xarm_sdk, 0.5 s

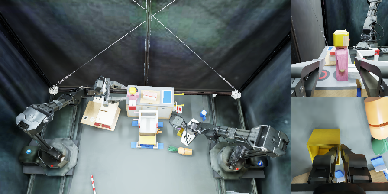R 133 -226 45, 12 22 -97, -87 50 1, 3. L 290 109 258, -2 -100 1, -100 2 -4, 52. Camera -214 14 1245, 44 -1 -90, 2 -100 2
right.set_servo_cartesian([133.2, -225.5, 45.5, 179.5, 14.2, -120.0])
right.set_gripper_position(42)
left.set_servo_cartesian([290.1, 109.1, 257.9, -71.8, -87.6, 160.8])
left.set_gripper_position(684)

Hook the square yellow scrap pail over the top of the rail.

right.set_servo_cartesian([136.2, -213.1, 105.9, 179.7, 14.3, -115.9])
right.set_gripper_position(0)
left.set_servo_cartesian([285.4, 110.1, 247.8, -77.5, -89.2, 165.7])
left.set_gripper_position(688)
